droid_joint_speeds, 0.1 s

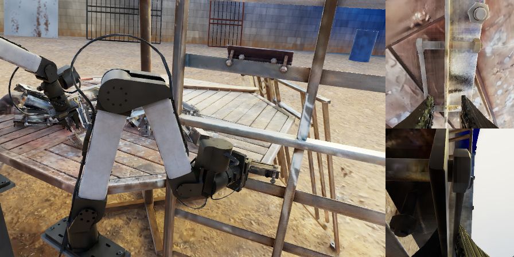R joints -46 106 34 66 -36 -96, 374 -472 129, 98 -17 -10, 11 3 99, 10. L joints -1 86 55 -42 7 -71, 314 202 67, 28 -13 -95, 88 -36 31, 26. Camera -301 -667 519, 80 45 -40, 51 -86 6

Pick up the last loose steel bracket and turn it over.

[0.03, 0.15, -0.08, 0.31, 0.12, 0.10, 1.00, -0.03, 0.11, -0.06, 0.18, -0.01, -0.03, 0.72]
